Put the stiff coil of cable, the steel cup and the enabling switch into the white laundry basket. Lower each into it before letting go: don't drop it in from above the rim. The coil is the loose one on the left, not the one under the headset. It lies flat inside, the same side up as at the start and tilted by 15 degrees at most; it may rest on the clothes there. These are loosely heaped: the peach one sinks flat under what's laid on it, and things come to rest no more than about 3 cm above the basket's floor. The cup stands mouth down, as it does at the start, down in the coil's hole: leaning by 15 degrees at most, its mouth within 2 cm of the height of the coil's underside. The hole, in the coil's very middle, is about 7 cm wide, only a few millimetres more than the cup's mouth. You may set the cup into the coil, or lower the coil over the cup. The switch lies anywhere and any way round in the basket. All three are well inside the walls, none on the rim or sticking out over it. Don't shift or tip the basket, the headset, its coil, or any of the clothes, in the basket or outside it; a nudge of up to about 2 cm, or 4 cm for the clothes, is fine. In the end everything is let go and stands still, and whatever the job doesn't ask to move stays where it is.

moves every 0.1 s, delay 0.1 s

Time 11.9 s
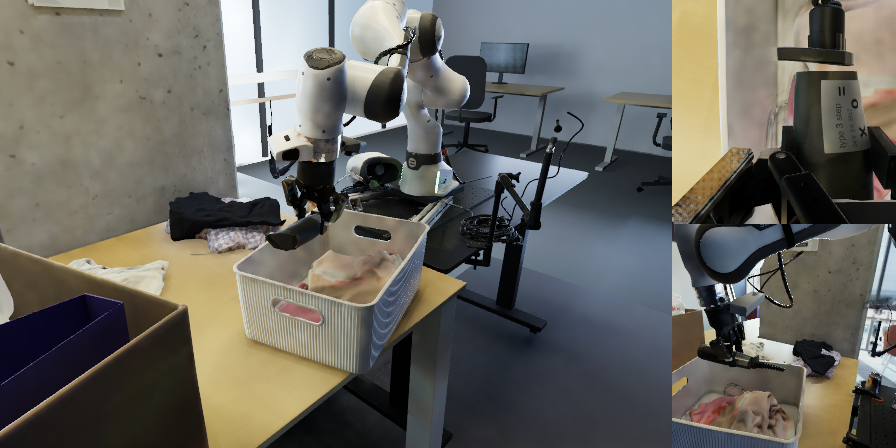C524 R485596466491597523588518456049e538505558

R497553503
R495568501
R495575500
R495568498
R496558498
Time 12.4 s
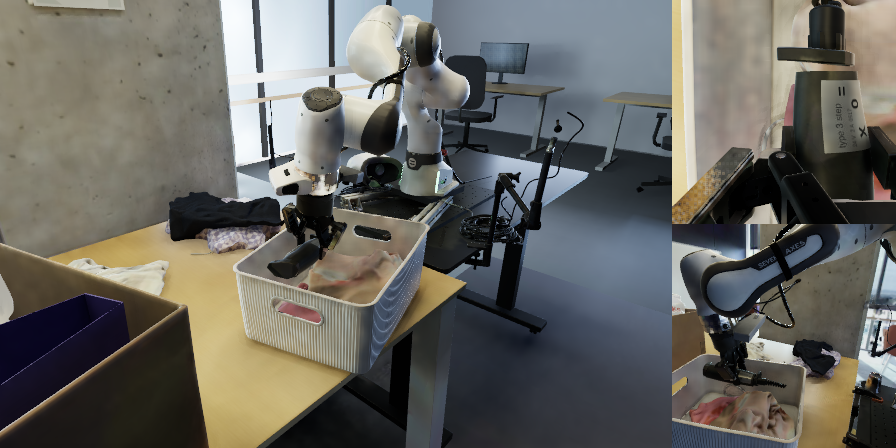C524 R484617468492597525588519457049e536511556

R496547496
R497539495
R497531495498501501490
R497526494498501501490
R497519493497502501520
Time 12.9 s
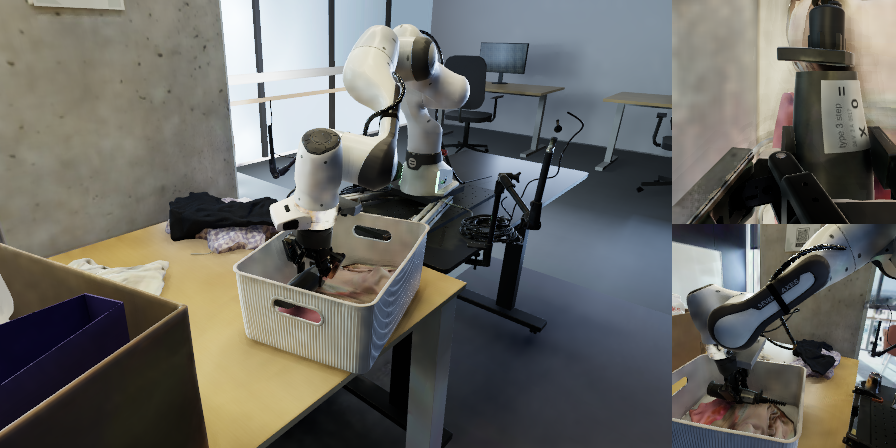C524 R483630469492596525589519457049e535518554

R497514493497502502520
R498509493497501502520
R499508493497501501513
R500509495
R500510496
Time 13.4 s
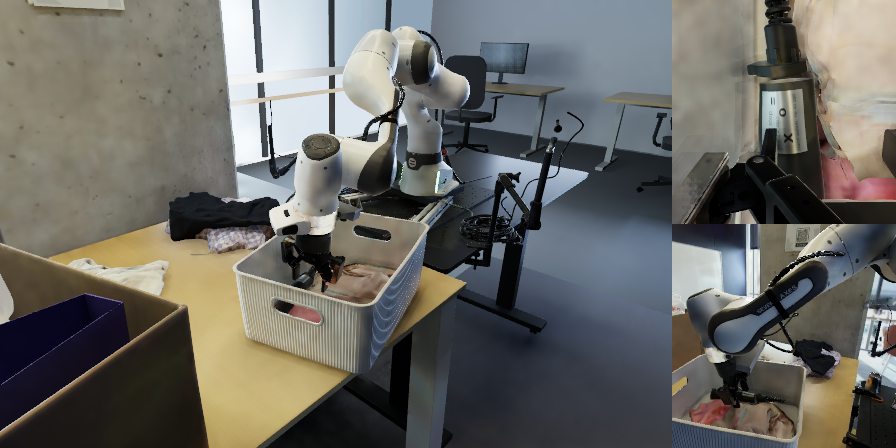C524 R482631468491597524588519457069e534520553

R500511497
R500511497
R500511497
R500511497
R500511497
R500510498
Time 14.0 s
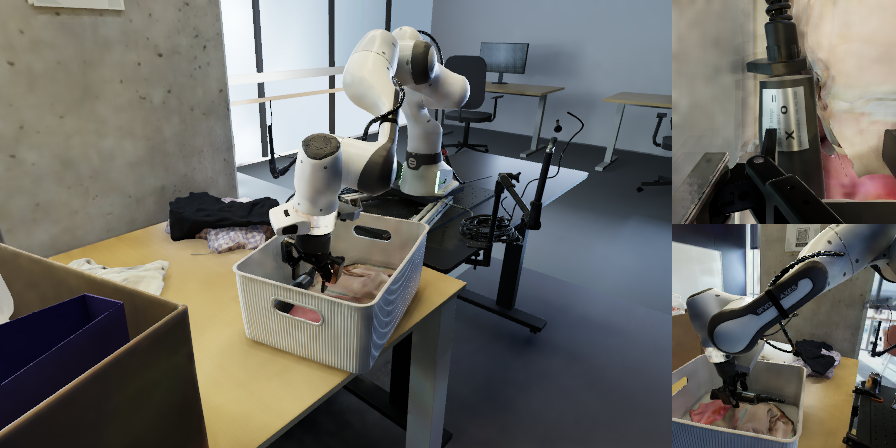C524 R482632468491597524588519457069e534520553

R501509499
R501505500
R501504501
R501504501
R501504501
R501504501
R501504501
R502494501
R503485500
R505463499
R506441499
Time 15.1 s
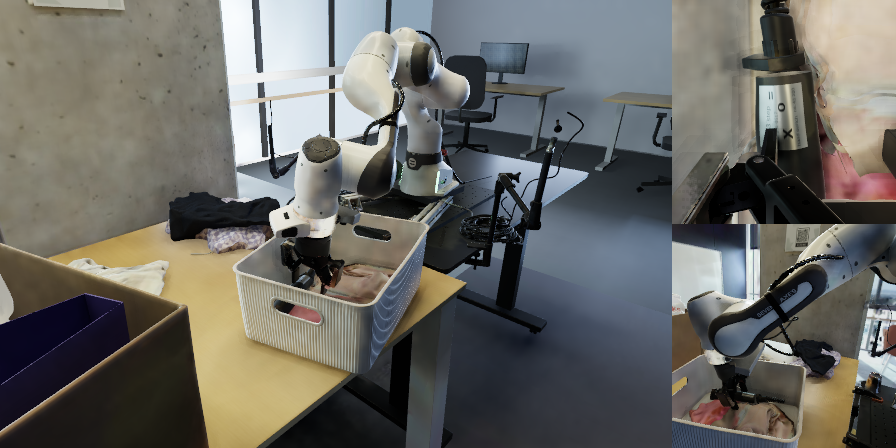C524 R482632467490597522588519456069e535519554

R509416499
R514400503
R523398511503500498500
R531404518503500497500
R546423532503496496500
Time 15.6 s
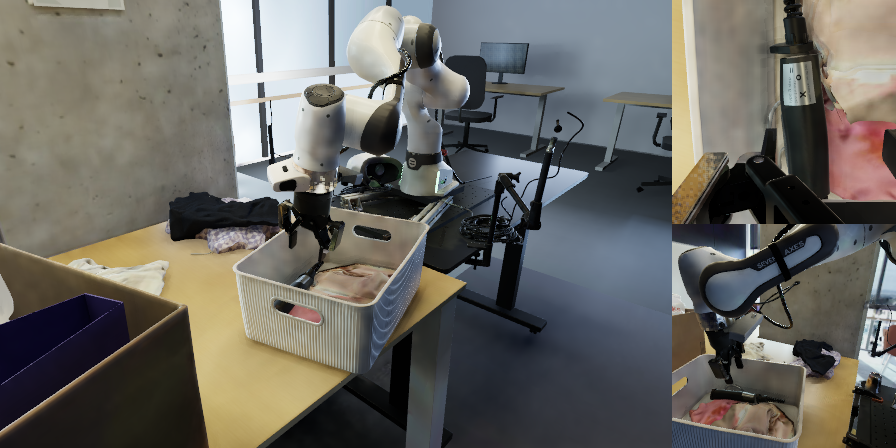C524 R483603464488597520587520455069e538506558

R557440546503493495500
R570458562504490495500
R577469572504488495500
R580475577502485496500
R580478580502484496500
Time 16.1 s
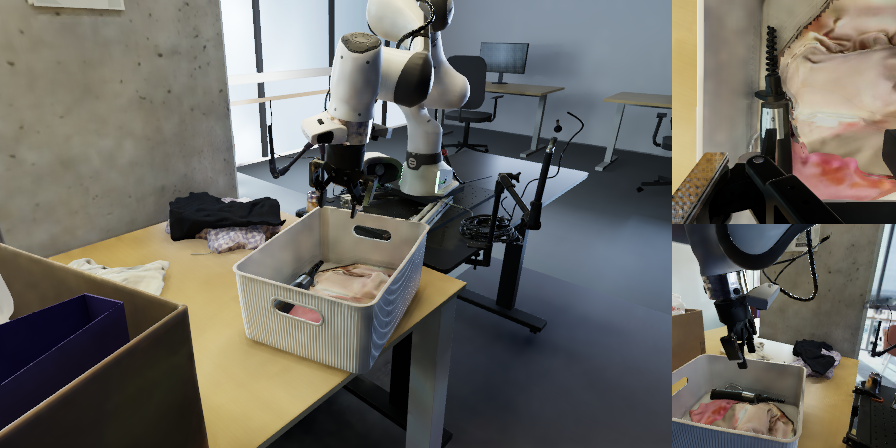C524 R503589477489597522591518464069e548486571

R580478583501483496504
R578478583501482496500
R577478582500481496505
R575478580499481496500
R574478578499480496500
